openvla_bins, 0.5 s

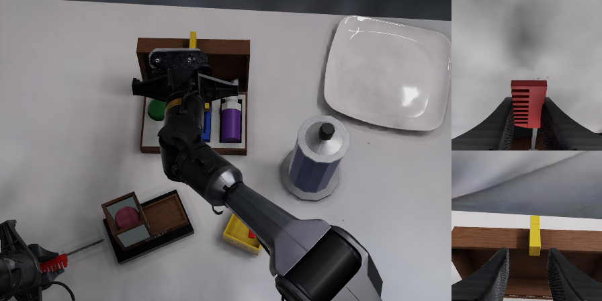R -63 -147 933, -1 -67 74, 100 0 1, 31. L -289 191 935, 33 5 94, -39 -90 19, 22. Camera 985, 0 -39 -92

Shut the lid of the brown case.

128 128 129 128 129 128 78 128 128 128 128 128 128 0
